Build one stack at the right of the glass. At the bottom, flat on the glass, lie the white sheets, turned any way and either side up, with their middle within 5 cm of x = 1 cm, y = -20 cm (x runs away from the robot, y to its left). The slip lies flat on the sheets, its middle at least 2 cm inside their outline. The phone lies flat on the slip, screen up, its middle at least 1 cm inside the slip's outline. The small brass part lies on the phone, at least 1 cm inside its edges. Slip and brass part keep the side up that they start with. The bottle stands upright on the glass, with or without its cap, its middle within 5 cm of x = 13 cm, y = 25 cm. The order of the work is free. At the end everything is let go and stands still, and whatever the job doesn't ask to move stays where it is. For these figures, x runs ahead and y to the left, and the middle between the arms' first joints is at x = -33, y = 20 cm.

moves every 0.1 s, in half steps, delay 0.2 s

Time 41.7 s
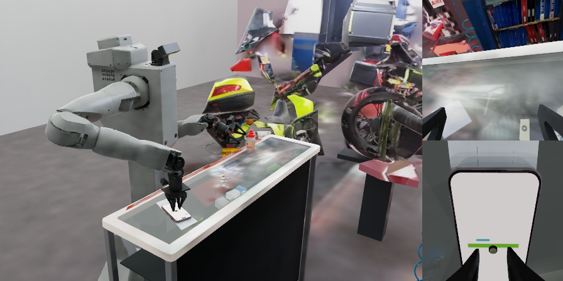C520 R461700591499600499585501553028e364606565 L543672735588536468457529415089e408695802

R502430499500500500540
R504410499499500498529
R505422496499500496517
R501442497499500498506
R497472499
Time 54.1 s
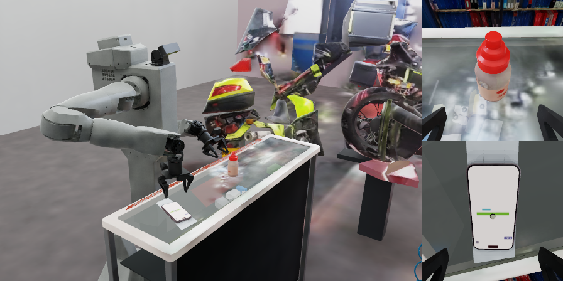C520 R462682591499600499585501553089e360602566 L514682698567550445437499422089e432689821

done
